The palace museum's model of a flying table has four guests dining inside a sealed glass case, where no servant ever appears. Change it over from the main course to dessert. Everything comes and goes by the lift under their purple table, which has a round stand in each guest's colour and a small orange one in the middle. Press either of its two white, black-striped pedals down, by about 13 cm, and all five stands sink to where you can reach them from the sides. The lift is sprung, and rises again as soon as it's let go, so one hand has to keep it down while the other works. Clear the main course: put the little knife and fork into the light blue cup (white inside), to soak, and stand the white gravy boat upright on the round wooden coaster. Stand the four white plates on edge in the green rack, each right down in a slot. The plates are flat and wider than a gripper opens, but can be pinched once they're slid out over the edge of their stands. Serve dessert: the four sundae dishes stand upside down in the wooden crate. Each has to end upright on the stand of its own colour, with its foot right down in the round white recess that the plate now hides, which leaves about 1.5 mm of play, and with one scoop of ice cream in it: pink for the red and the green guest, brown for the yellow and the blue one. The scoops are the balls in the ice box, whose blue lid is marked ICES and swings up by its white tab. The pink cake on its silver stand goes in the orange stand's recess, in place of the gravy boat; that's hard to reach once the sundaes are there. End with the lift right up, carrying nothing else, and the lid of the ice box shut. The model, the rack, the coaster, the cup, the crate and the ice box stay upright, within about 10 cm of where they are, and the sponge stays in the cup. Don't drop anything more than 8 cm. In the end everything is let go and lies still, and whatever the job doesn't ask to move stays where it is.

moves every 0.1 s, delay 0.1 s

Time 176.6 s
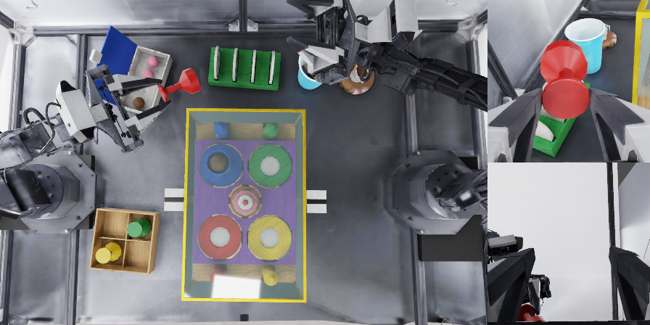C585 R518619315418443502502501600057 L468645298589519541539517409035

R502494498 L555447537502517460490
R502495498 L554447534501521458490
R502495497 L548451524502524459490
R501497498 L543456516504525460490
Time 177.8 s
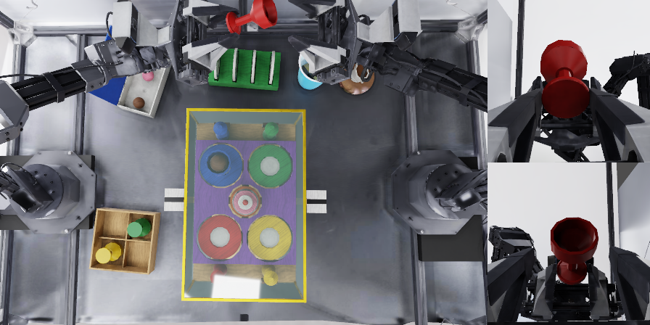C585 R518618315418443502502501600057 L499622315583445500499497400035

L500488494502501498490
L499490496
L498491498
L499494498
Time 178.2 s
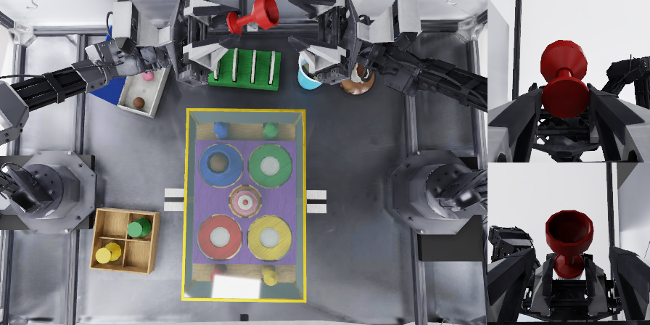C585 R519618315418443502502501600057 L500621314583444499498498400035

L499497499
hold
hold
hold
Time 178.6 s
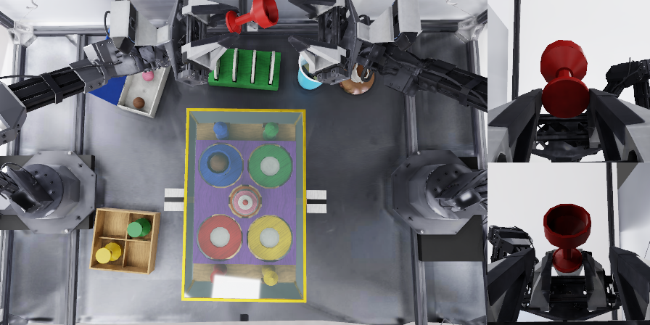C585 R519618315418443502502501600057 L499619314582443499498499400035

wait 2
R493495499
R487490498499499501500
R482487496
R481484497499498502500
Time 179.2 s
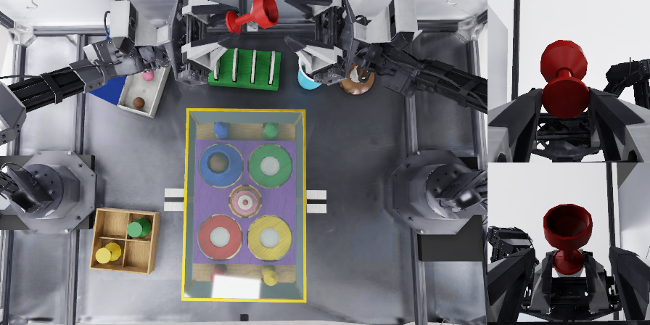C585 R516617314418443502502502600057 L499619314582443499498499400035

R482485499
R484487501
R485490502
R486492503
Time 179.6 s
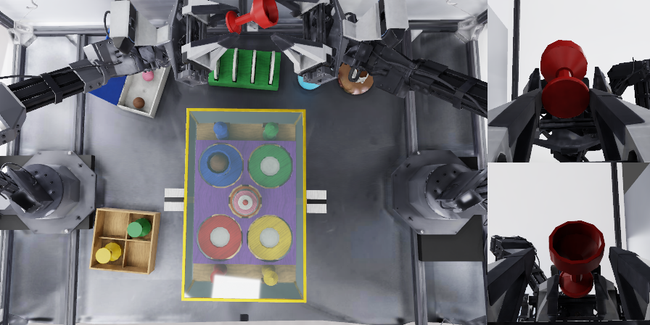C585 R511612313419442501500502600057 L499619314582443499498499400035

R489496503
R493500503
R495501504
R496502504
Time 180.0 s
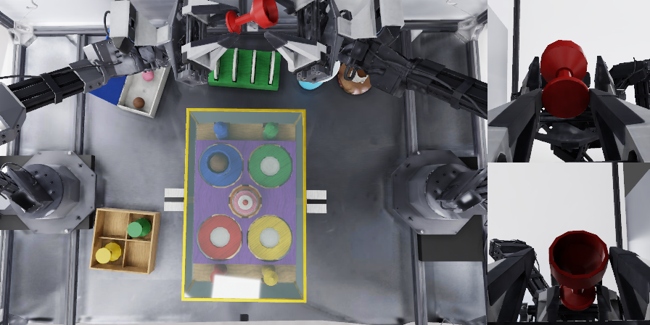C585 R509610313419441501500502600057 L499619314582443499498499400035

R497501504
R497502504
R497501503
R498501502
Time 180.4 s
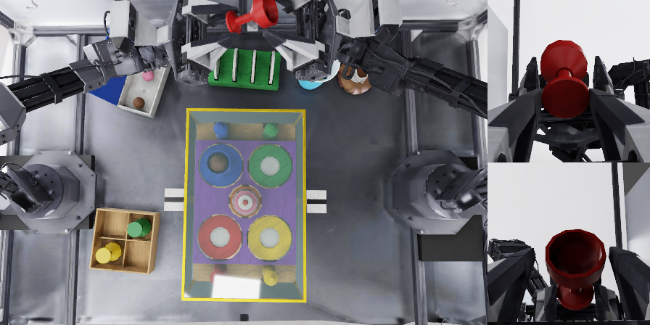C585 R508610313419441501500502600057 L499619314582443499498499400035

hold
hold
hold
R500500500500500500460
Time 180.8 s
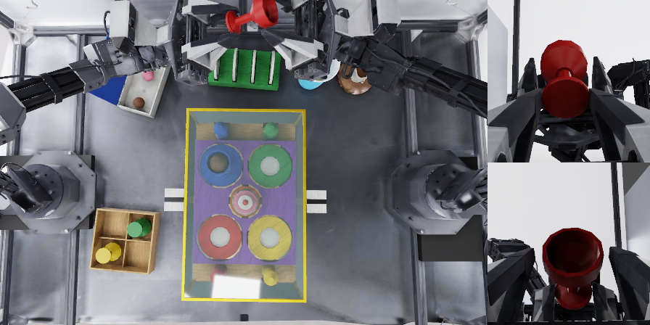C585 R508610314419442502500502600057 L499619314582443499498499400035

R500500500500500500460
R500500500500500500460
R500500500500500500460
R500500500500500500460
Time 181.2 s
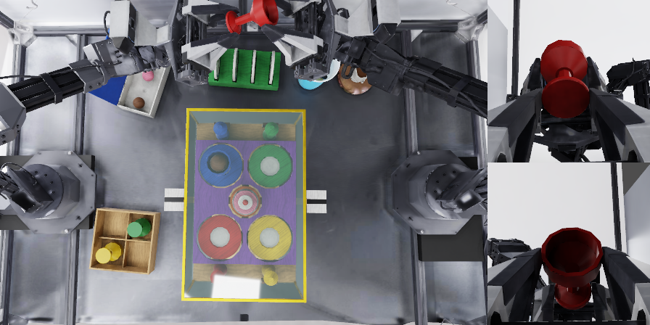C585 R508610314419442502500502600045 L499619314582443499498499400035

hold
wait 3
L500500500500500500519
L500500500500500500519
L500500500500500499513
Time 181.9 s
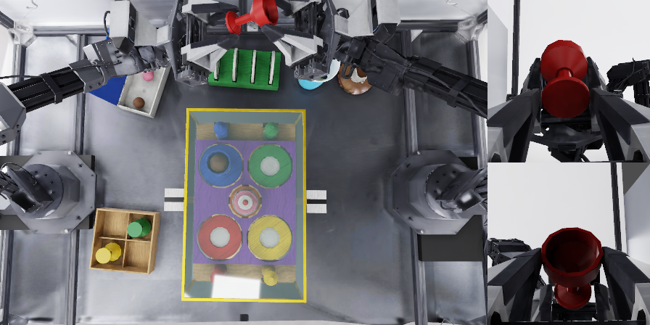C585 R508610314419442502500503600045 L499619314582443499498499400045

hold
hold
hold
L501501500
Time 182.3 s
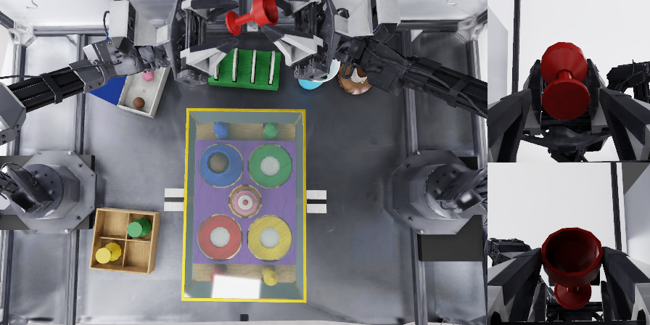C585 R508610314419442502500503600045 L499619314582443499498499400052

L501501500
L501501500
R508506500 L491509500
R515512500 L480517500
R516527502501499490490 L473532501499499511492
R514539506503499482490 L469541504497498521492
R503552504502501469490 L473549502496496534484
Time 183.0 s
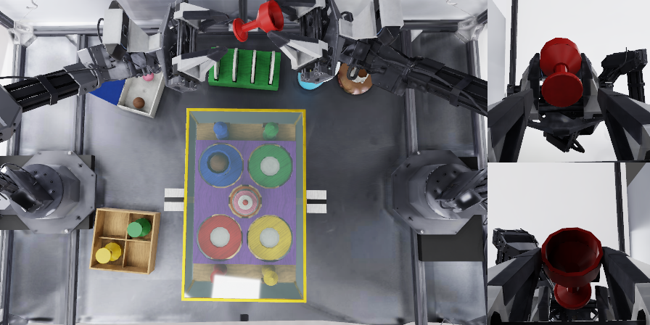C585 R510616314416446500498502600044 L494627313586449499497497400047

R493560499501502460490 L480556498495495544487
R486564497501506455490 L484564495496492549492
R485566498502510454490 L484568494498491551500
R484563500501513458490 L492562497501491542500
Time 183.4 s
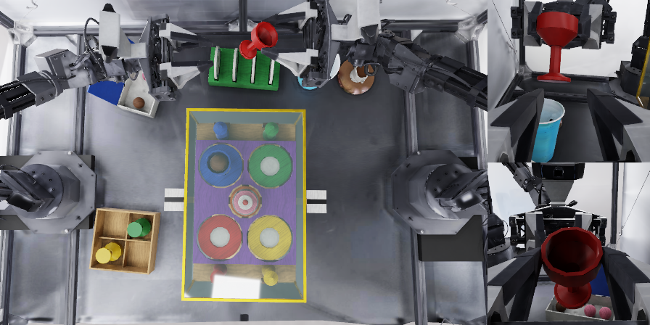C585 R507637316400491504504503600044 L487647312600499506506492400033

R481560499500514463490 L501553498503492534500
R483540499500510476490 L513536499502496519500
R485525498500506486490 L521519502502498508500
R491514500500502494490 L516508506
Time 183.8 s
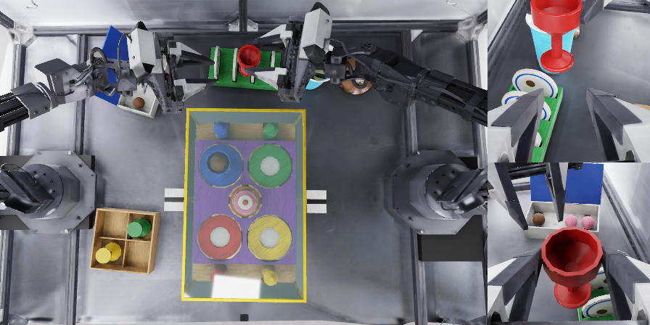C585 R501656315406531517518501598044 L488663311593533514515498401032

R497506501 L508504505
L503501505
L503500504
L502500503
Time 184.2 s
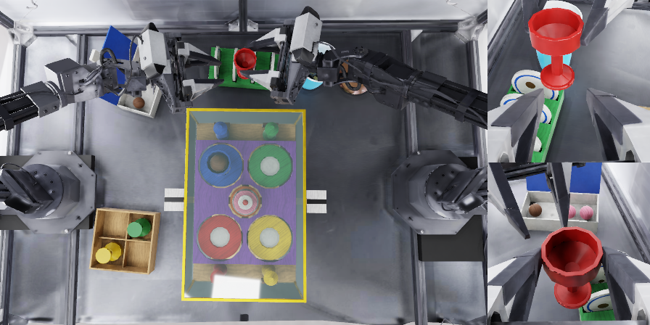C585 R500659315408534518519500598044 L490665311593534514516499401032

L502501503
L502501502
L501500502
hold
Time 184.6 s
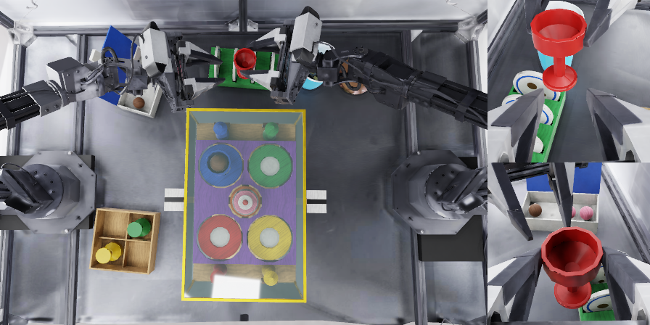C585 R500659315408534518519500598044 L491665312593534515516499401032

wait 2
L508502503
L516503505
L521505506501500499500
L523505505
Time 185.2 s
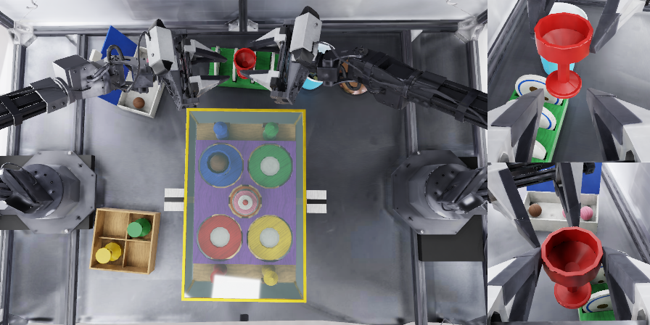C585 R500659315408534518519500598044 L494666314593534515516499401032

L520505504
L517504504
L515504503
L514503502
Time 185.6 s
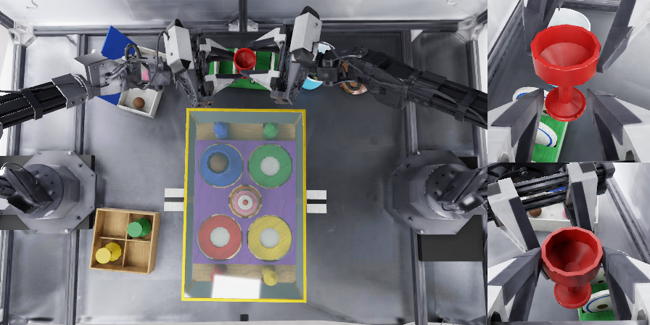C585 R500659315408534518519500598044 L501668315593534515516500401032

L509502500
L504500500
L502499500
L501498500
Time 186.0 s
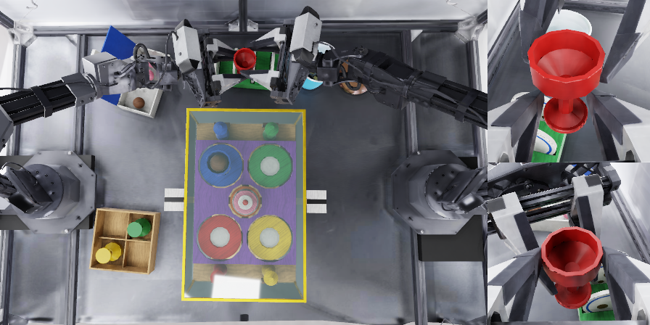C585 R500659315408534518519500598044 L504669316593534515516499401032

hold
hold
L500498499
L500498499
L500498499
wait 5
L500499500501500500468
L500499500501500500468
L500499500500500500482
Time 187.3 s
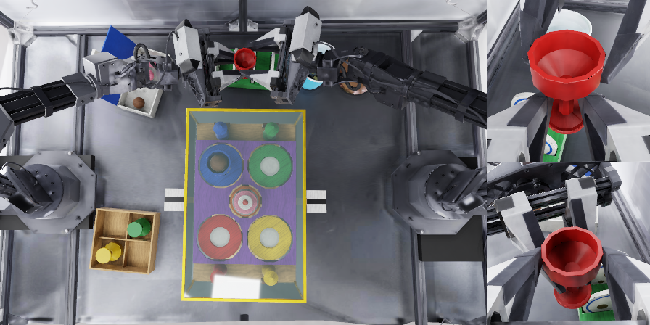C585 R500659315408534518519500598044 L504669316593534515516500401014

L500499500500500500491
L500499500500500500491
L500499500500500500491
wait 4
R500500500500501499514
R500500500499501500514
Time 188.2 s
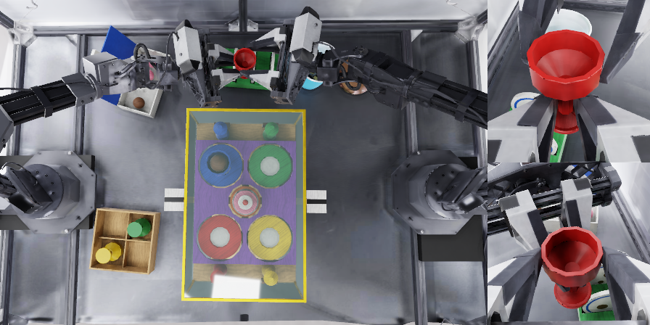C585 R500659315408534518519500598045 L504669315593534515516500401010

R499501499499500500513
hold
hold
hold
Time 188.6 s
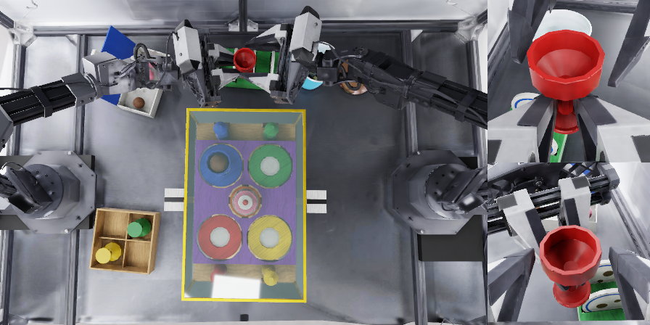C585 R500659315408534519520500598057 L504669315593534515516500401010

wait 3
R512495497
R524491496
R539493494504502497460
R550498494508504495460
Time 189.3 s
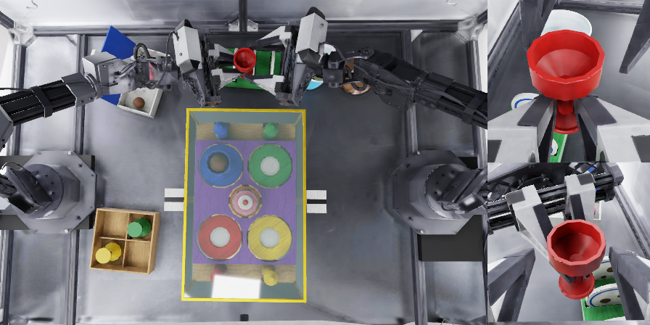C585 R504658314408534518519500598050 L504669315593534515516500401010

R557514484513506489460
R561526474516506485476
R554529457513504486492
R544526441508501489500
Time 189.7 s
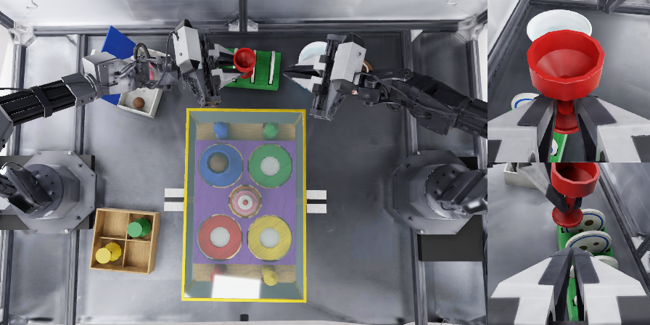C585 R522661308414542529524482595000 L504669315593534515516500401010

R528516429501497495500 L485500501500495500491
R518510424495495498500 L470500502500490500491
R510501423491492502500 L447500494500484500491
R507497423489490504500 L432499486499481501491
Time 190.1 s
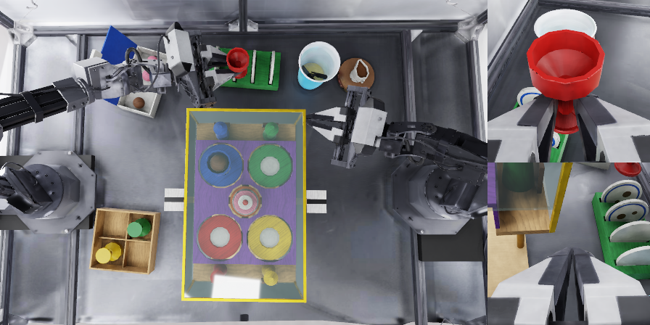C585 R530664283414544526519479596000 L498668315592533522523501403010

R508494425487488504500 L431497470498483501491
R510493425486487503500 L436498456498488501491
R513499435489487500500 L451499438498497502491
R515505445492487498500 L462501430497503502491
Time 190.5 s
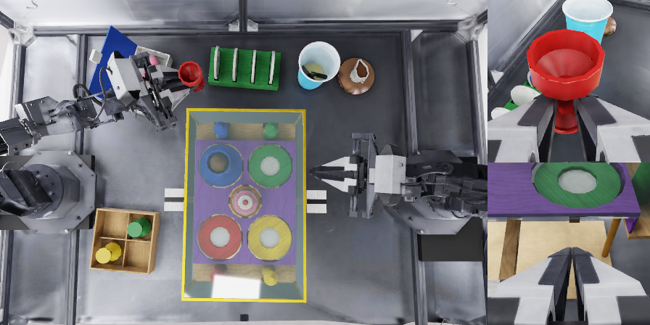C585 R532658256408540506504495600000 L476663305587531538540501408010

R512515468496491497500 L474502425497510503491
R508522483498495497500 L481503423498515503491
R504528496500499497500 L486503422499519504491
R503530500500499496500 L489503421499522505491
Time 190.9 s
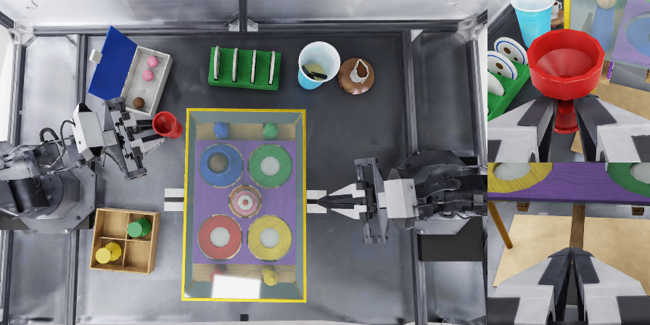C585 R535660244408540493493501600000 L467658279592530526528499404010

R501525502500503498500 L493507449500515505491
R502531502500503497500 L495508450501517505491
R502529502499504496500 L497511470501510505491
R503538501498505495500 L496509452501517505491
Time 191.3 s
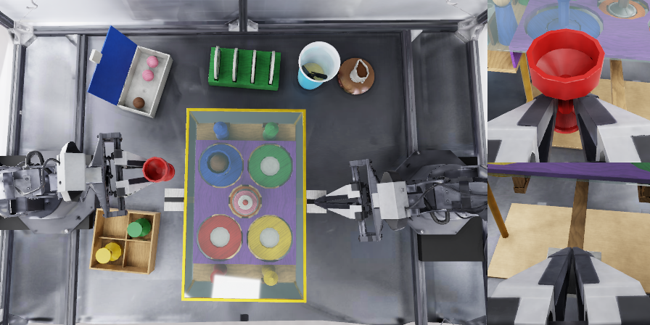C585 R535667244409540493491498600000 L464655258595530506507499400010

R503550501498504493500 L499514440501520505491
R505563501500502490500 L501518424501525505491
R507571501501500488500 L509531439500519504491
R509552501501500490500 L511535467501507504491
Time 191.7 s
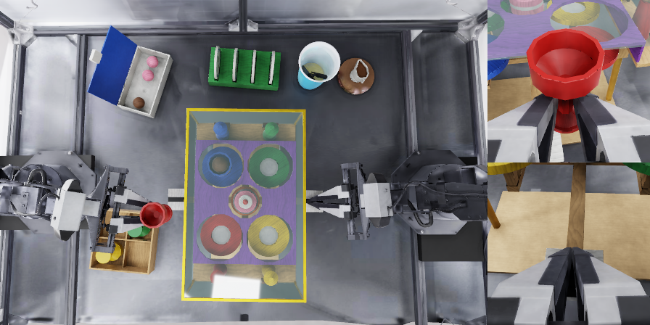C585 R533679244409542495495501600000 L463656237593531482481499402010

R510553501502499490500 L517551480501500504491
R511549502501499491500 L525560495500495505491
R512548501501499490500 L531563504501493504491
R511533501501500492500 L539547506502494503491
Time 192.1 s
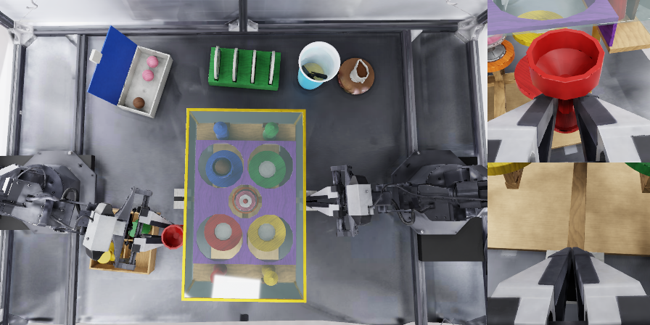C585 R533692244412548495495501600000 L471670229593532480480498402010

R512522502501500494500 L547530501502497502491
R512515502501500495500 L542519498
R511513502501500495500 L533516498
R511512501501500495500 L522517499
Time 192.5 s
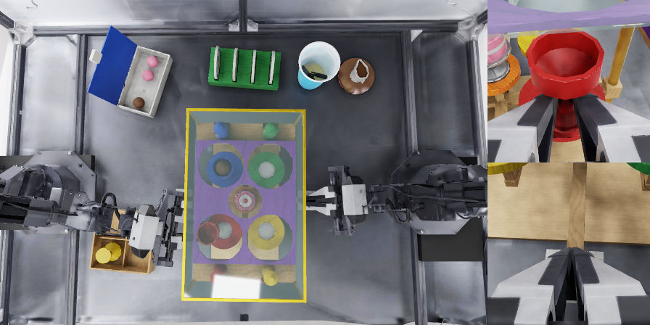C585 R533696244413549495495501600000 L485678229593533484484498401010

R512512501501500495500 L515518499
R510510501501500496500 L507515501
R509510501501499496500 L503511502
R507507501501499497500 L500509503
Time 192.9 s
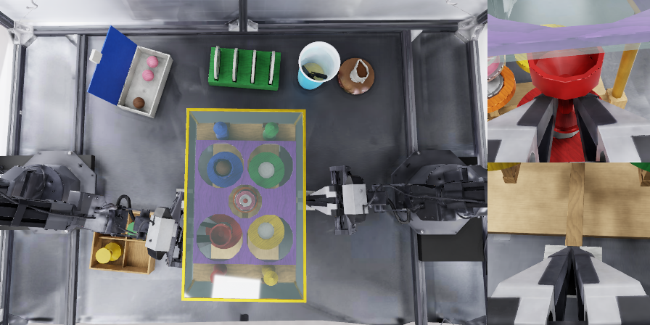C585 R534698244414551496496501600000 L490681228593533484484499401010

R504504500 L500509502
R503503500 L500509503
R502502501 L500509503
L499506502
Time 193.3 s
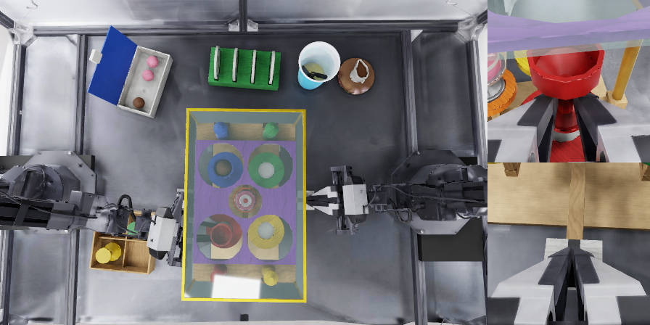C585 R535699244415553495495500600000 L490682228593534484484499401010

L499504501
L499503500
hold
L499502500
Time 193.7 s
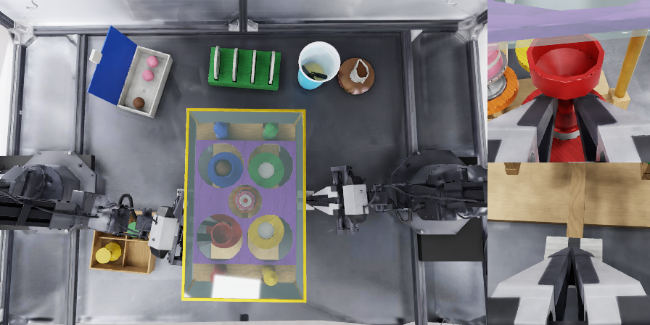C585 R536699244415553495495500600000 L490683229593534485484499401010

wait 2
L499502500
L499506501
L498506501
L498506501
L498505501
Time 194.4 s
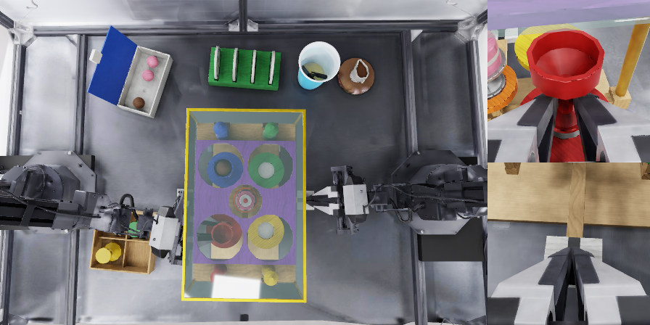C585 R536699244415553495494500600000 L491684229593534484484500401010

L497506501
L497507501
L497507501
L497505501
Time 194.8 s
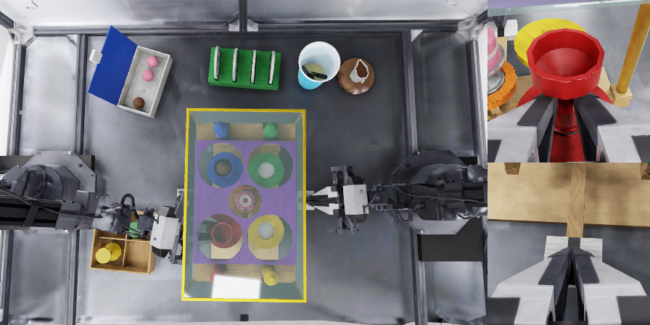C585 R536699244415553495494500600000 L491685229593534485484500401010

L498503501
L498503501
L498503501
L498503501
L498502501
L498502501
L498502501
hold
hold
R499499499
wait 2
L499501500500500501531
L499501501500500501531
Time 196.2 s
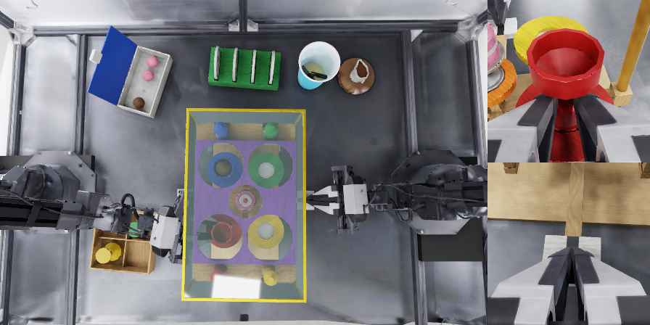C585 R536699245415553496495500600000 L490686229593535485484500401013

L500499500500500500523
L502496499500500499506
L502496499
L502496499
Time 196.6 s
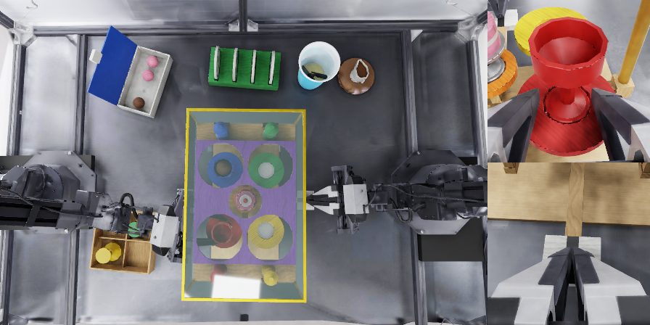C585 R536699245415553496495500600000 L489687229592536485484499401040

L502496499
L493495500
L483495502
L471496504
L464497504
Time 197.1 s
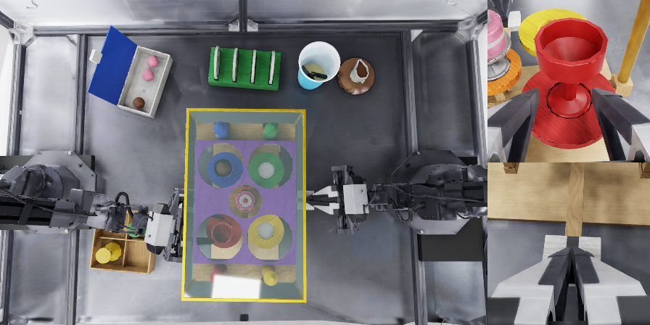C585 R536699245415553496495500600000 L486685230592535485485499401040

L459499518510501504500
L456503534520501508500
L466511554531502516500
L476518566537502523500
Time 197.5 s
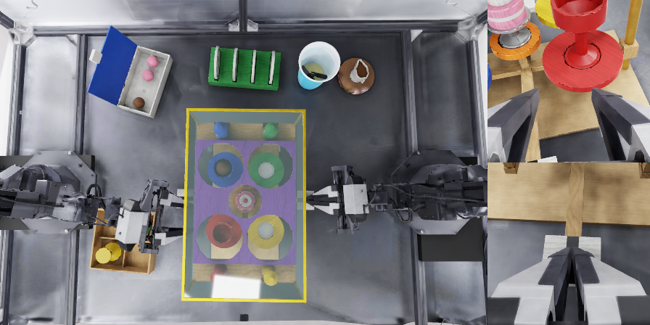C585 R536699245415553496495500600000 L473684238590541490482515403040

L482520572537505530500
L486515571534509533500
L487508569529511532500
L490503549518510524500
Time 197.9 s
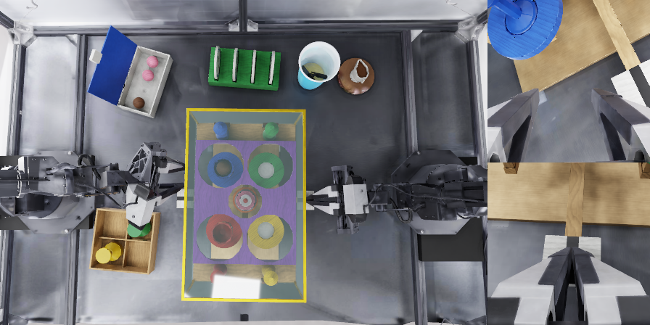C585 R536699245415553496495500600000 L467689263571570509463548421040

L490500548513512526500
L487496557512518531500
L481493572512523537500
L476491575507527536500
